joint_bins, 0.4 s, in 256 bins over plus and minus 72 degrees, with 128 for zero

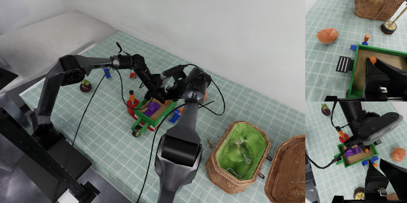R joints 19 108 -98 24 65 -56, 405 -75 195, 19 46 -87, 93 -38 1, 28. L joints -23 125 -100 -43 54 80, 425 -15 101, 9 -63 -77, -99 -15 0, 16. Camera -67 -331 826, 49 38 -79, 61 -79 -1

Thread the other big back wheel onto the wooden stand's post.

128 128 128 128 128 128 73 128 128 128 129 128 127 72
